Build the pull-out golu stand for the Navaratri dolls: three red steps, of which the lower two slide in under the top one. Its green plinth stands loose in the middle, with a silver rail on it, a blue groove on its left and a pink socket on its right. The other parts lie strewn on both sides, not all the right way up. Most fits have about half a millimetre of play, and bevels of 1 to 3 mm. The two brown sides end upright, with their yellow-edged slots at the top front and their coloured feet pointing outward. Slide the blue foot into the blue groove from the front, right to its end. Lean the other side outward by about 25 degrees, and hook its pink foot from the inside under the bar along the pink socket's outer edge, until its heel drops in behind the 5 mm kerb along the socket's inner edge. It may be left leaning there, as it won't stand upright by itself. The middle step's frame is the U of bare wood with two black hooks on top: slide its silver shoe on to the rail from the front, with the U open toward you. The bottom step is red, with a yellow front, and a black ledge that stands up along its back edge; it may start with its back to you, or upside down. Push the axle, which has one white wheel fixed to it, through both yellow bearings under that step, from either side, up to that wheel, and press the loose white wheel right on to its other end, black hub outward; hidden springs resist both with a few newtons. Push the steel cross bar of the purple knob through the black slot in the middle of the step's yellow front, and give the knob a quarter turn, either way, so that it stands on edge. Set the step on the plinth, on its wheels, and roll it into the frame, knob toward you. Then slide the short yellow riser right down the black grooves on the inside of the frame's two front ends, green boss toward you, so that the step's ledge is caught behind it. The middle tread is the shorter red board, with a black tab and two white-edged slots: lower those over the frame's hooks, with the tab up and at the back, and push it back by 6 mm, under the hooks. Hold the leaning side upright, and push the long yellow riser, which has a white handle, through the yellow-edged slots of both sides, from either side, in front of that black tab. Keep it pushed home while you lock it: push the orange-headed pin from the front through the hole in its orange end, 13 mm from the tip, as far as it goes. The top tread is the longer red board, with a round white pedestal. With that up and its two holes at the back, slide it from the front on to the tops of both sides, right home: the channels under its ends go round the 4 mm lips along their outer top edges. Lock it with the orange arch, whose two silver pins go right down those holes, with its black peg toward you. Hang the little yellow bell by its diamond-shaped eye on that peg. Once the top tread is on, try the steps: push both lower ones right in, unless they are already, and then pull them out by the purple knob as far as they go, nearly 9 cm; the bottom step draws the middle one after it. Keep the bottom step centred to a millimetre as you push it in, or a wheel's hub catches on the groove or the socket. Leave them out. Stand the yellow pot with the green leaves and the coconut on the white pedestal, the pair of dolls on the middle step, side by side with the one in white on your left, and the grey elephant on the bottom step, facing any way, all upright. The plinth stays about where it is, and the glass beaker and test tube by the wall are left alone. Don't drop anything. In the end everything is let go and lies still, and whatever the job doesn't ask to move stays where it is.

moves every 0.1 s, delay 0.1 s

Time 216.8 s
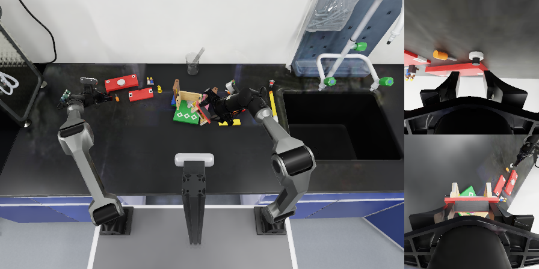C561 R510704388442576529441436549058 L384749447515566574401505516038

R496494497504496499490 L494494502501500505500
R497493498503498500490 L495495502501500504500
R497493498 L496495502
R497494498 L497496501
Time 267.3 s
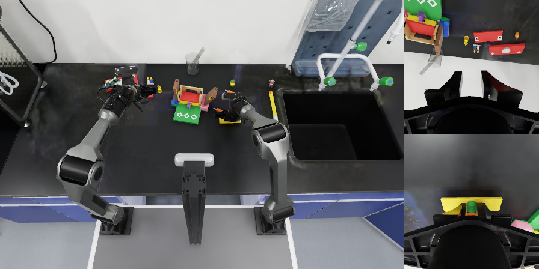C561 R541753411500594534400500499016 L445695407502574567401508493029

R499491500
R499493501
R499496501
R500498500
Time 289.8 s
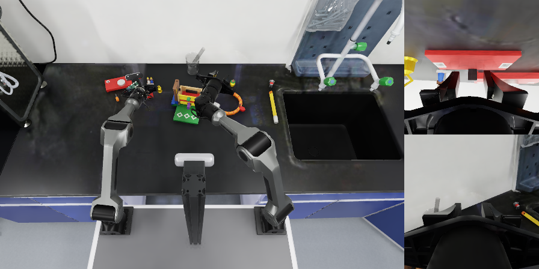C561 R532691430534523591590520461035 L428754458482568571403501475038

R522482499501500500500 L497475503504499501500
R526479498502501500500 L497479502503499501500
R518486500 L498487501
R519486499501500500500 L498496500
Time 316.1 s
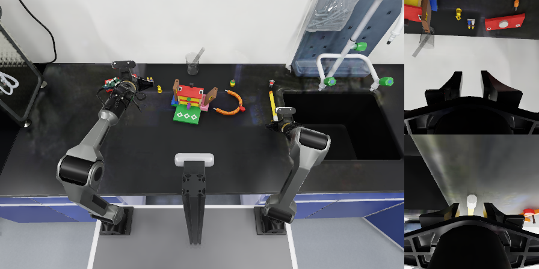C561 R598753409501568573400501500040 L441687414496560580400502493029

R501493506504503503500
R500495504502502502500
R500497502
hold
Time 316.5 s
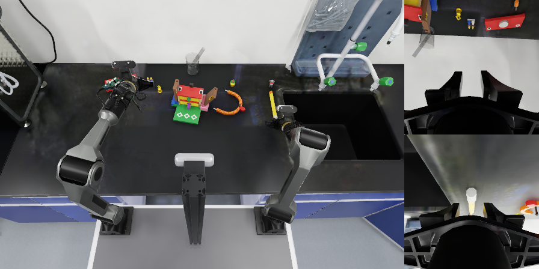C561 R599751411502566576400498503040 L441687414496560580400502493029

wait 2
R498505502500499500500
R496510505500498499500
R496515507
R497518508
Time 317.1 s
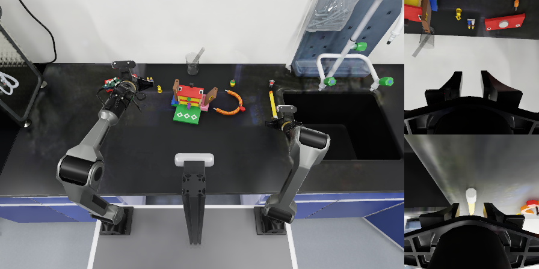C561 R598753412501566575400498503040 L441687414496560580400502493029

R498516508
R499513507
R499510506
R499508505
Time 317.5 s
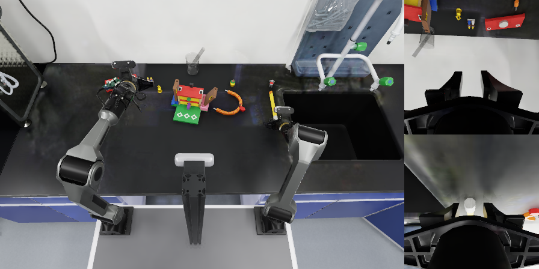C561 R598758413501566575400498503040 L441687414496560580400502493029

R499504503
R499502502
R500500501501500500500
R502500500
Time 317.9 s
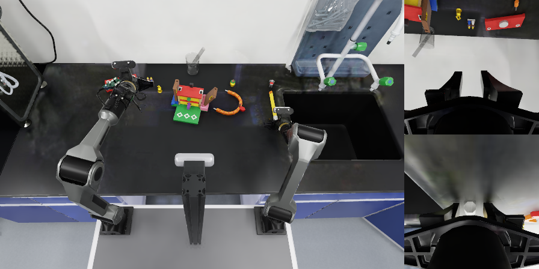C561 R598759414501566575400498503040 L441687414496560580400502493029

R502500500501500500460
R501500500501500500460
R501501500500500500475
R501500499500500500482
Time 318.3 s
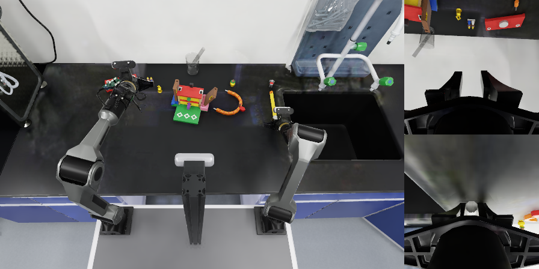C561 R598759415501565576400498503019 L441687414496560580400502493029

R501500499500500500482
R501501499500500500482
R502493499500499499490
R502486498499499498490
R500480499500500499490
R499476500
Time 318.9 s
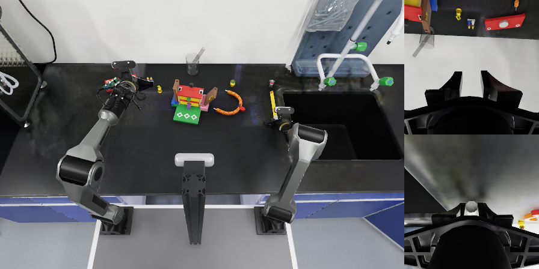C561 R599757414501566575400499503019 L441687414496560580400502493029

R500482500
R500490500
R500495500
R500496500
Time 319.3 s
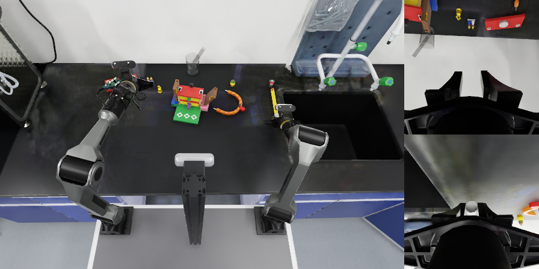C561 R598754414501565576400498503019 L441687414496560580400502493029

R500495500
R500495500
R500496501
R499498501
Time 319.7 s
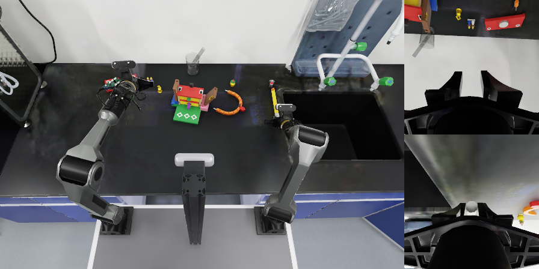C561 R599753414502565576400499504019 L441687414496560580400502493029

hold
hold
hold
hold
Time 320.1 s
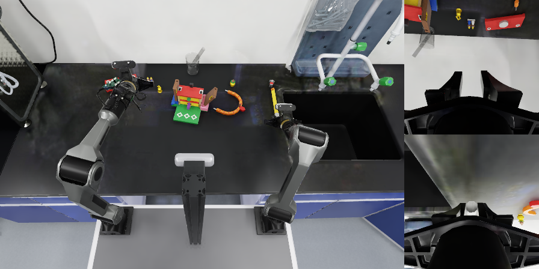C561 R599753414502565576400499503019 L441687414496560580400502493029

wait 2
R498499503501497500490
R496499506503494498490
R493496511505489495490
R492494515507485493490
R491492516509482491490
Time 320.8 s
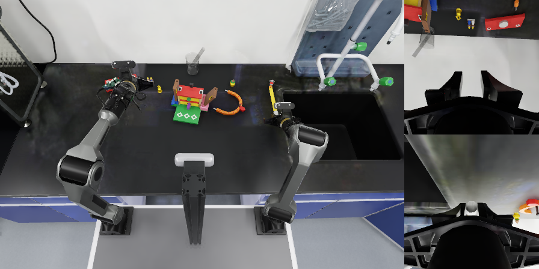C561 R597751418497562578400503494019 L441687414496560580400502493029

R490491516510481490490
R489491515510480490490
R489492513510480490490
R489492511510480490490
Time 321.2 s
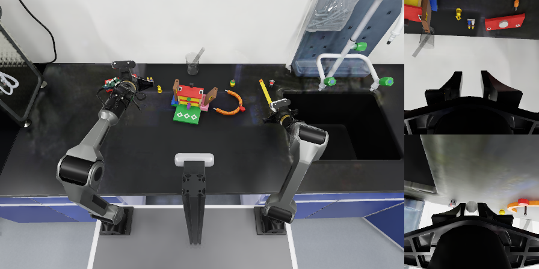C561 R593748423486555582405517472019 L441687414496560580400502493029

R488492510510480490490
R488492508510480490490
R489493506510481490490
R489494504511481491490
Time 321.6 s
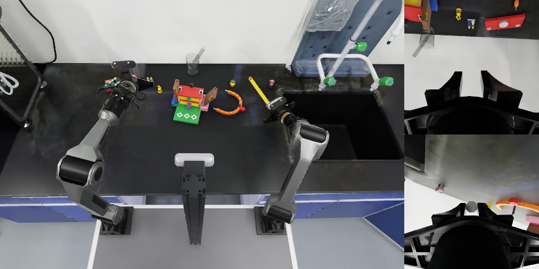C561 R589745426472549583418532453019 L441687414496560580400502493029

R490494502511481491490
R490495500510481492490
R491495499510481492490
R490497497510481492490
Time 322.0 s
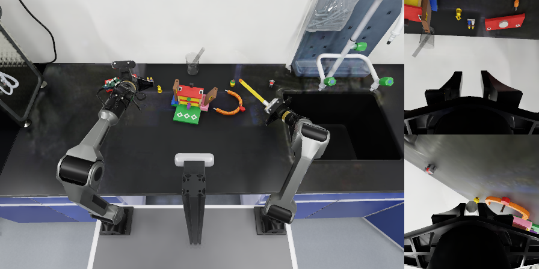C561 R586744427458544579435547440019 L441687414496560580400502493029

R490498495510481493490
R490499493510481493490
R490499492509481494490
R489500491509481494490
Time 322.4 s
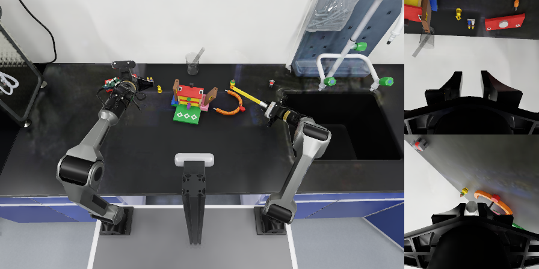C561 R582743425444542572457560432019 L441687414496560580400502493029

R488501490508481495490
R487500492507484496490
R487499494506487497490
R487499498504492499490
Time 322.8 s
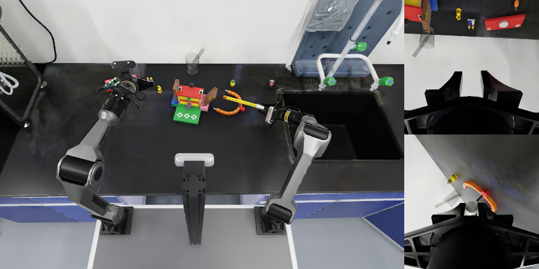C561 R578743422433542562478568430019 L441687414496560580400502493029

R485499500503496502490
R486500501501499503490
R489500502500500504490
R491500502500502505490
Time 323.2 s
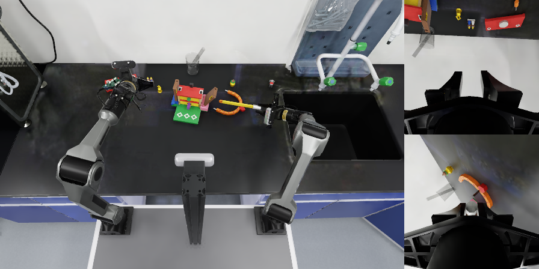C561 R574743422430542558485571431019 L441687414496560580400502493029

R492500503500503505490
R491500503500503505490
R491500503499504505490
R493501503498504505490
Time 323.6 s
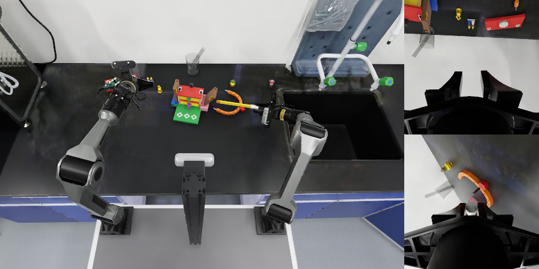C561 R571743422429541557486571431019 L441687414496560580400502493029

R497502502498504505490
R500501502498505505490
R502501502499505505490
R502501502499505505490
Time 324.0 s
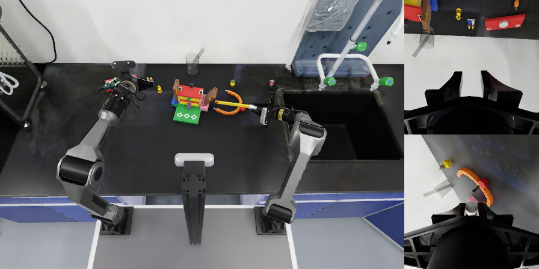C561 R570743422429541557486571431019 L441687414496560580400502493029

R502501502498505504490
R502501502499504503490
R501501501499503502490
hold
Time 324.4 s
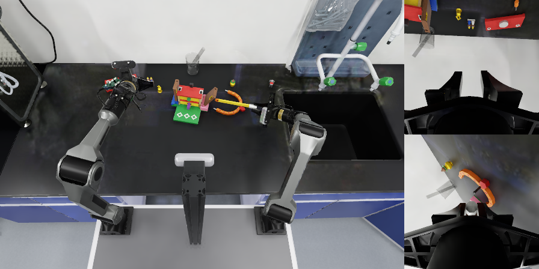C561 R570743423430540559482570431019 L441687414496560580400502493029

hold
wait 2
R498500500
R496501501499499499490
R497501501
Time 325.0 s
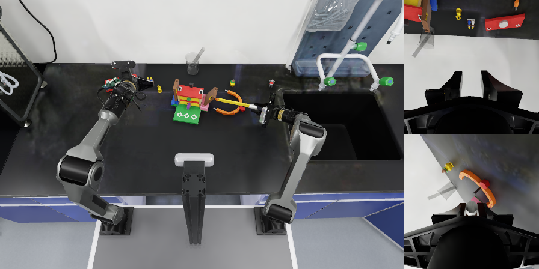C561 R570743423430540560480570431019 L441687414496560580400502493029

R497500501
R498499501
hold
hold
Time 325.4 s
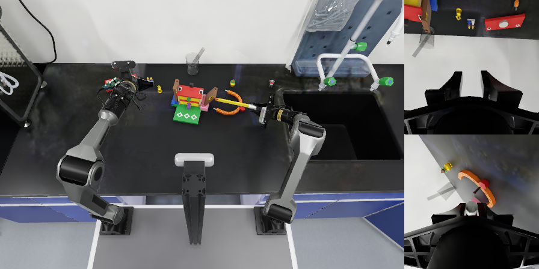C561 R569744423430540559480569430019 L441687414496560580400502493029

hold
hold
hold
hold
hold
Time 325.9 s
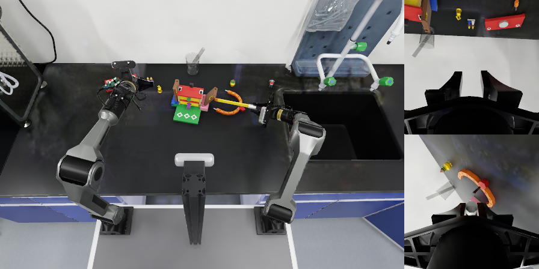C561 R569743423430541559481569430019 L441687414496560580400502493029

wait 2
R497500501501501500490
R495499502
R492499502
R491498501
R490496500
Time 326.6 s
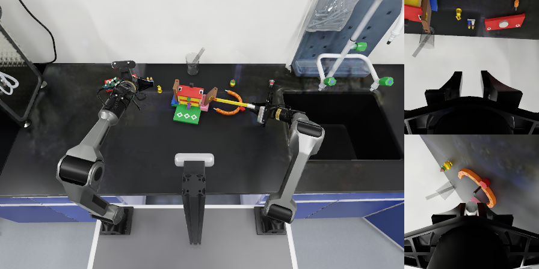C561 R567744424430541559482570431019 L441687414496560580400502493029

R489494499500500499490
R488491499500500498490
R488489500
R488490500499501498490
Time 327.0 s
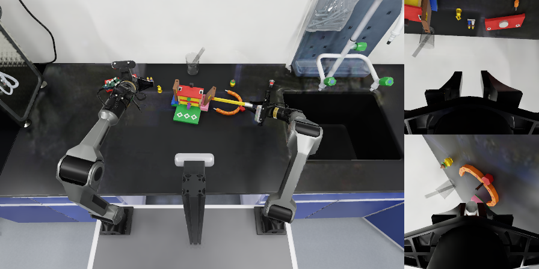C561 R564741425431542559483571431019 L441687414496560580400502493029

R487491499
R488492499498501498490
R489493499
R494496499
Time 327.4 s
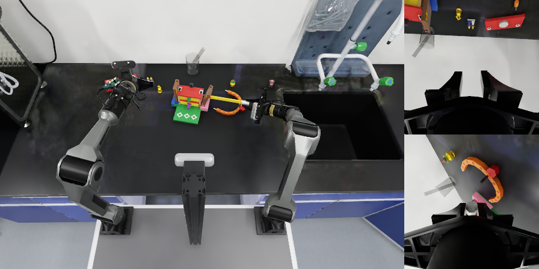C561 R560739425432543559484570431019 L441687414496560580400502493029

R498498499
hold
hold
hold
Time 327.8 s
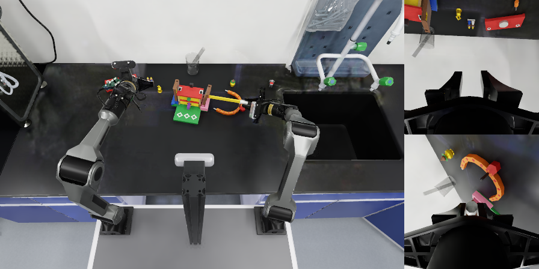C561 R559738426432544559485570430019 L441687414496560580400502493029

hold
hold
hold
hold
hold
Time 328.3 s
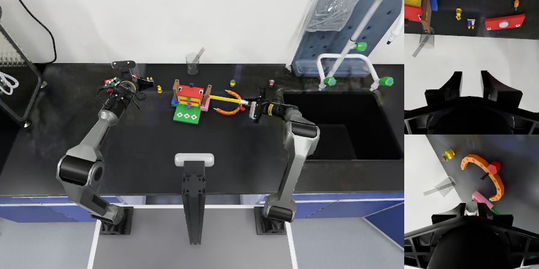C561 R559738425433544559485570430019 L441687414496560580400502493029

hold
R497499500
R494498499500500499490
R491497500
R490496500500500498490
R488497501500501499490
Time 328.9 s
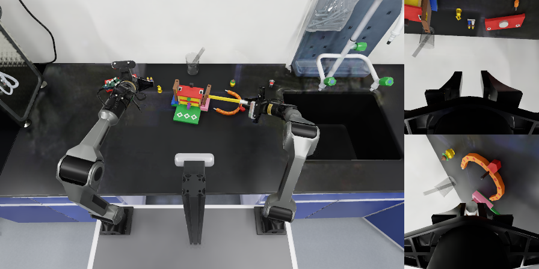C561 R557737425433545559485570430019 L441687414496560580400502493029

R489497502
R488499502
R489500503
R482500505
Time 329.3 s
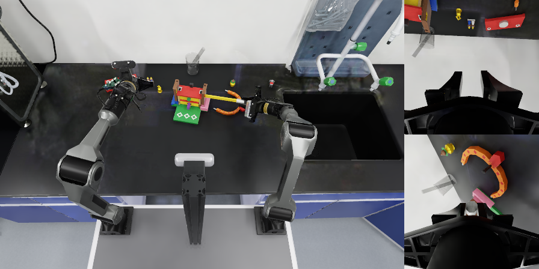C561 R553736426434546560485570430019 L441687414496560580400502493029

R475499508
R468500509500500501490
R463500511
R462500511
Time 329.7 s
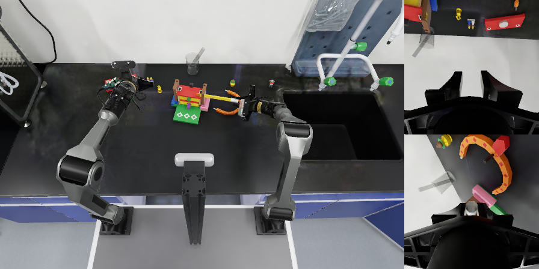C561 R546736427434546559485569430019 L441687414496560580400502493029

R465500510
R472500509
R477500508
R480500507
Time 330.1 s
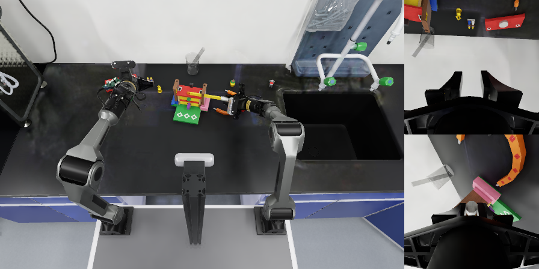C561 R534736429434546559485569430019 L441687414496560580400502493029

R483500506
R486500506
R489500506
R492500505
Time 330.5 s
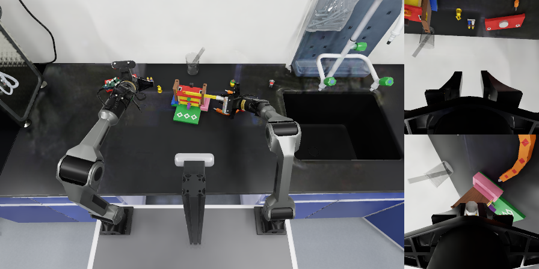C561 R530736430434546559485569429019 L441687414496560580400502493029

R493500504
R492500504
R490499503
R491499503
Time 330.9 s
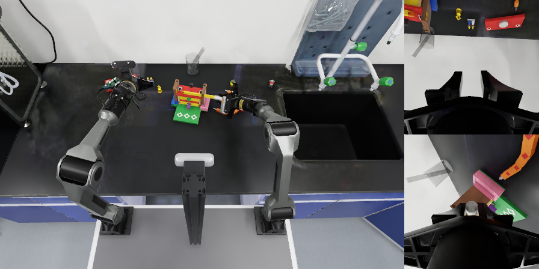C561 R528736430434546560484569429019 L441687414496560580400502493029

R493499503
R496499503
R496499503
R497499503
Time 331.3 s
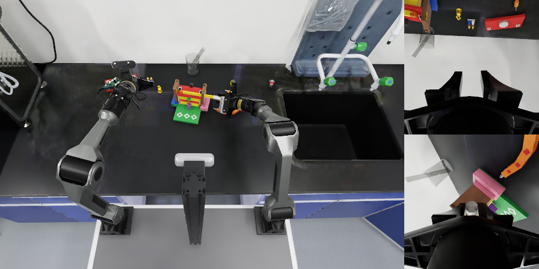C561 R527736430434546560484569429019 L441687414496560580400502493029

R497499503
R498499502
hold
hold
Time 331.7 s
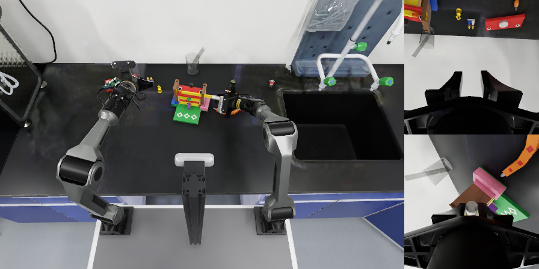C561 R526736431434546560485569430019 L441687414496560580400502493029

hold
hold
R498499500501499501490
R495497501501498503490
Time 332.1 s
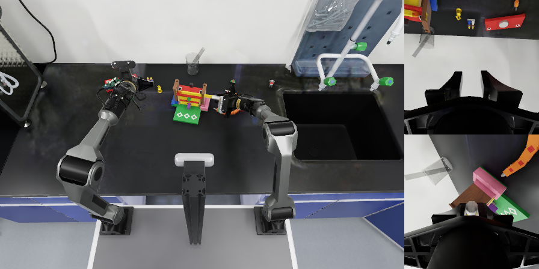C561 R526736431434546559485570430019 L441687414496560580400502493029

R494498502500499502490
R495500502
R494499502
R494499502
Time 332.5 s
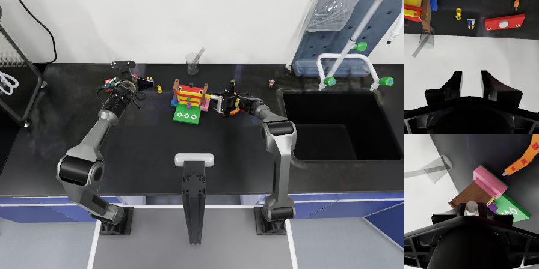C561 R524736432433545559486570430019 L441687414496560580400502493029

R493499502
R493499502
R493499501
R492500501
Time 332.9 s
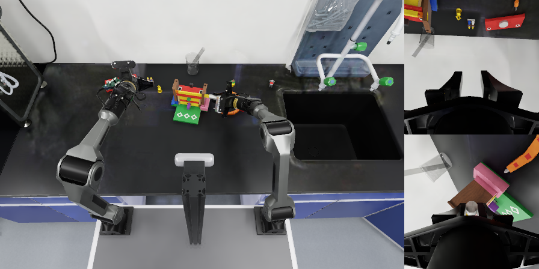C561 R522736432432545559486570430019 L441687414496560580400502493029

R495500501
R497500501
hold
hold
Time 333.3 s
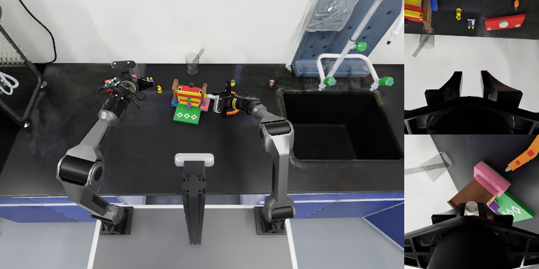C561 R521736432433545559485570430019 L441687414496560580400502493029

hold
R496498502500500500490
R492496504501500499490
R491496504
R492496503
R493497502
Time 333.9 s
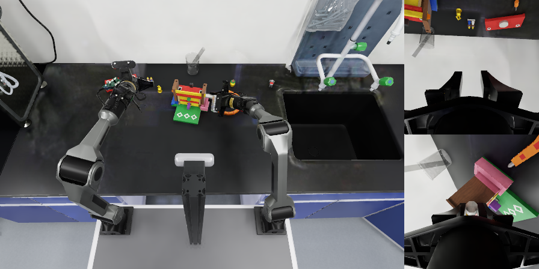C561 R517736433433545559486570430019 L441687414496560580400502493029

R494497503
R494496501501499501490
R494495500
R495495499
